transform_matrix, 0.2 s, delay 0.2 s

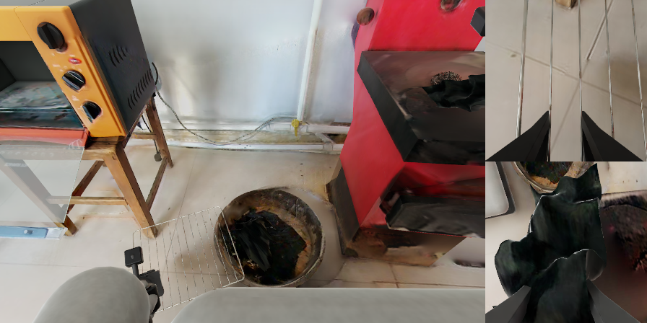R 407 -323 668, 14 21 -97, 97 -22 10, 33. L 322 358 113, 57 21 -80, 35 -94 0, 26. Base. Camera 64 61 865, 71 2 -70, 1 -100 -1
right matrix: 0.188 0.971 0.145 0.407 0.954 -0.216 0.208 -0.323 0.233 0.099 -0.967 0.668; gripper: 0.033
left matrix: 0.747 0.345 0.569 0.322 0.274 -0.939 0.209 0.358 0.606 0.000 -0.795 0.113; gripper: 0.026
base: 0.000 0.000 0.000

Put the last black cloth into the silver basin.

right matrix: 0.208 0.962 0.178 0.449 0.964 -0.232 0.128 -0.265 0.164 0.145 -0.976 0.666; gripper: 0.000
left matrix: 0.747 0.345 0.568 0.322 0.275 -0.939 0.209 0.358 0.605 0.000 -0.796 0.113; gripper: 0.000
